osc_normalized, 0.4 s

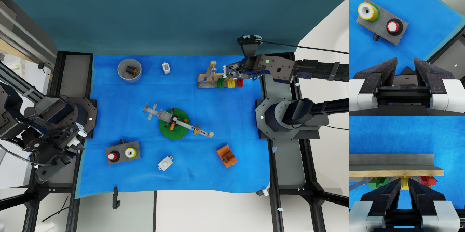R 188 -262 100, 34 0 -94, 4 -100 1, 11. L -156 330 205, -25 -23 -94, -66 75 -1, 28. Camera -167 21 772, 23 -2 -97, 0 -100 2

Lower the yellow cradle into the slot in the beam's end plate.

[-0.084, -0.010, 0.003, 0.000, 0.000, 0.000, 0.96, 0.000, 0.000, 0.000, 0.000, 0.000, 0.000, 0.11]
